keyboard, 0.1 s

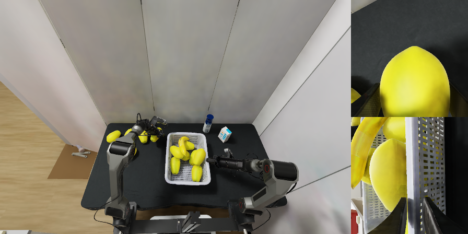R 227 873 391, -77 52 36, 55 83 -2, 14. L -109 888 599, 25 91 34, 88 -6 -48, 67. Camera 977, 2 76 64, 100 -3 0

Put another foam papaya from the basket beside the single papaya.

R> x9 L> a1 f6 w1 x21
